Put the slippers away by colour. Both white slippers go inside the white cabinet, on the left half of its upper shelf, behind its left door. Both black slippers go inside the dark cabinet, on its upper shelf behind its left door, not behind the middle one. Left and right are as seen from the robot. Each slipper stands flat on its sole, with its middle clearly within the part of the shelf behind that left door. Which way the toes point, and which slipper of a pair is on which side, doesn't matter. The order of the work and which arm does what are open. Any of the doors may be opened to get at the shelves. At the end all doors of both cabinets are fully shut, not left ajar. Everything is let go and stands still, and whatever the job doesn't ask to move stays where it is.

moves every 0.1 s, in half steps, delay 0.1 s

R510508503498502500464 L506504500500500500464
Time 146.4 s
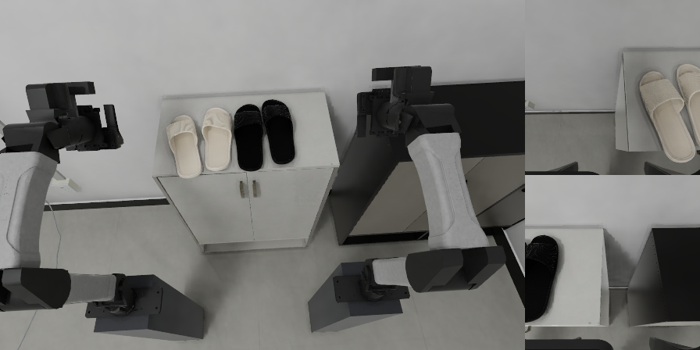C560 R565658373496570571600499507075 L397660365498571571600499504073

R518518503498502500464 L512508499500502500464
R540538507496504500478 L530520500502504500477
R554560507492506501500 L546534497502506502500
R558580506488504501506 L554550495500504502508
R556586504488500501500 L555560493496502500500
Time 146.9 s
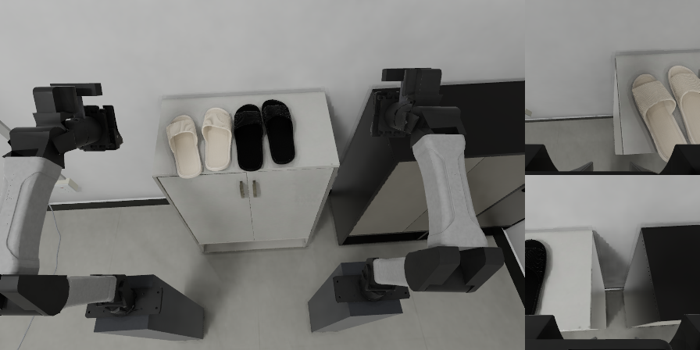C560 R572661375500570571600499500039 L403660365500568573600500499039

R554586505490498501500 L550562497498500500500
R554582507490498501500 L548560497500498500500
R556582508492498501500 L550558495502500500500
R556586510492498501500 L550554495504500500500
R556594508490496503500 L548554495
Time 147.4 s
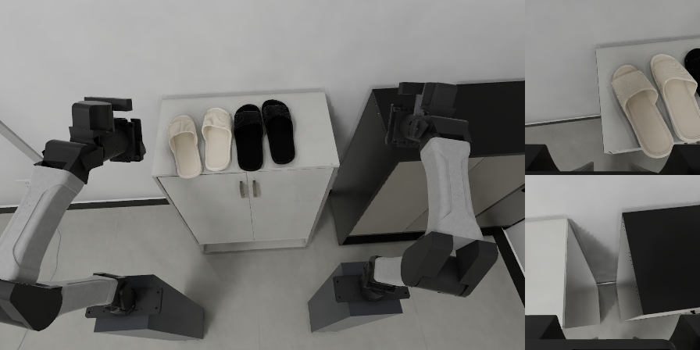C560 R585672375504572569600500495038 L415669363504567574600502493038

R556600504490496503500 L548556495504498500500
R556600502492496503500 L548558495504498500500
R554598499492498503500 L549560491506500500500
R554596499494498504500 L547558491506500498500
R554596499496498504500 L547556489508498499500
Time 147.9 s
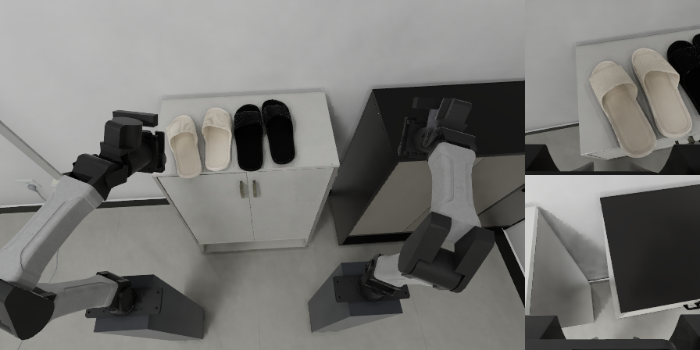C560 R598685374506574567600500490038 L426677362507564576599503488038

R554596495496496504500 L547554491508498499500
R555596493496496506500 L547556489508500499500
R555596491498498504500 L545558487508500499500
R553596491 L543558487508498499500
R551598489500498504500 L545558485508498499500
